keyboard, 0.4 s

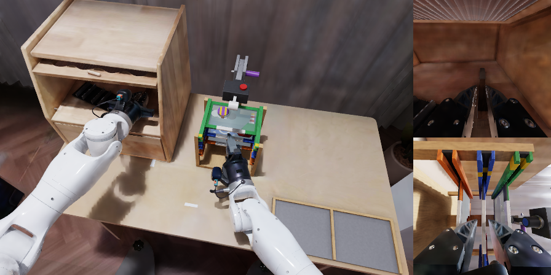R 77 724 479, -18 0 98, 0 -100 0, 22. L -212 664 613, 24 30 92, 97 1 -26, 14. Camera 861, 0 83 56, 100 0 0

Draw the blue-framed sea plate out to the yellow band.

R> a3 r2 s12 x22 L> r1 x14
